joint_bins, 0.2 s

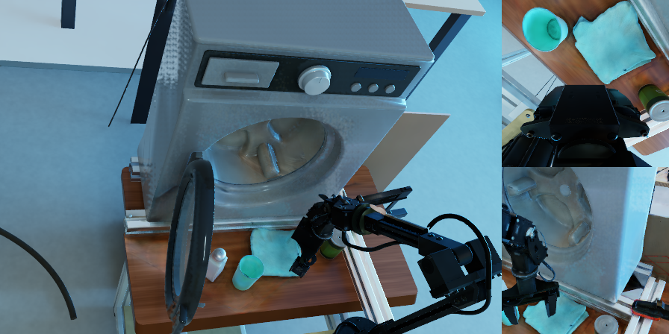R joints 11 -7 50 5 51 -42, 180 39 98, -9 0 -100, 74 -67 -7, 50. Camera -202 501 937, 54 -37 -76, -21 -93 30

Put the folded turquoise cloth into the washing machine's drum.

131 134 129 128 117 103 255
